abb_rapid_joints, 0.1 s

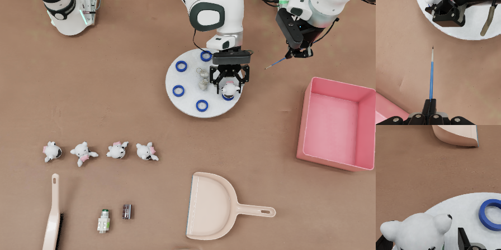R joints 91 53 -32 -83 -24 144 92, 408 162 112, 67 3 -74, 1 -100 -3, 78. L joints -42 -32 16 -156 6 130 40, 338 354 250, 5 -11 -99, -95 -33 -1, 3. Camera 871 32 1047, -34 -2 -94, 0 100 -2
T_ROB_R: MoveAbsJ [90.9,53.0,-31.6,-82.7,-24.4,143.9,92.2], vmax, fine, tool0;
T_ROB_R: g_MoveTo 77.9;
T_ROB_L: MoveAbsJ [-42.3,-32.1,16.4,-155.9,6.4,129.8,40.0], vmax, fine, tool0;
T_ROB_L: g_MoveTo 3.4;

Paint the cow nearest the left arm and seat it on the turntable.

T_ROB_R: MoveAbsJ [91.8,52.5,-31.8,-82.7,-24.6,142.6,92.3], vmax, fine, tool0;
T_ROB_R: g_MoveTo 78.3;
T_ROB_L: g_MoveTo 0.0;
